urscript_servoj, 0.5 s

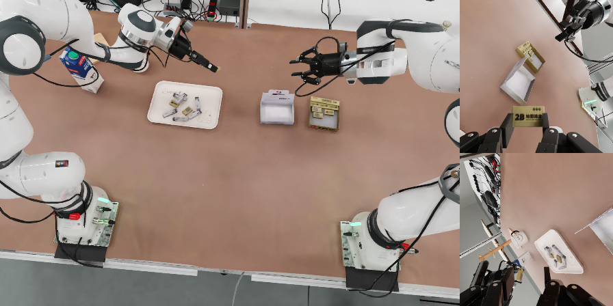R joints 12 4 6 -134 93 133 -12, 527 -198 251, 22 84 -49, -55 -31 -78, 42. L joints 14 28 -40 -113 -60 128 69, 515 103 226, -21 -87 -46, -64 -23 73, 38. Camera -210 -8 1085, 41 2 -91, 9 -100 2
servoj([0.2110, 0.0669, 0.0984, -2.3320, 1.6310, 2.3135, -0.2130]) # right
rq_move(133) # right
servoj([0.2413, 0.4943, -0.7023, -1.9699, -1.0457, 2.2296, 1.2086]) # left
rq_move(144) # left

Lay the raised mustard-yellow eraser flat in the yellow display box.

servoj([0.2304, 0.2128, 0.1497, -2.2401, 1.9523, 2.1821, -0.3008]) # right
rq_move(132) # right
servoj([0.3401, 0.6181, -0.8118, -1.9662, -1.3886, 2.2383, 1.5305]) # left
rq_move(255) # left
